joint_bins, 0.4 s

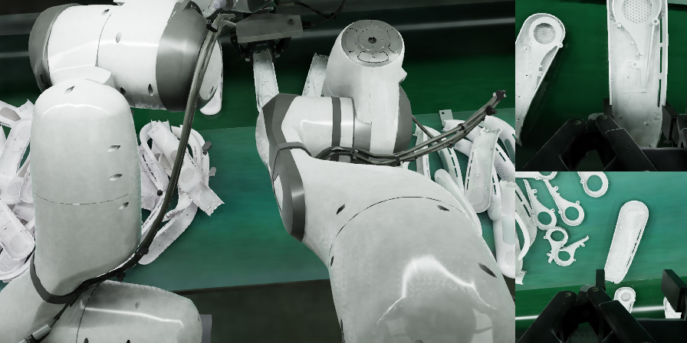R joints -16 -41 43 -165 33 141 -2, 359 -109 213, 23 -2 -97, 4 100 -1, 59. L joints -7 40 -10 -89 3 124 -27, 650 35 89, -11 -3 -99, -15 99 -1, 48. Camera -96 11 939, 47 3 -88, 2 -100 -2

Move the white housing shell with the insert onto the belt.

128 128 128 128 128 128 128 169 126 145 131 145 129 130 129 22
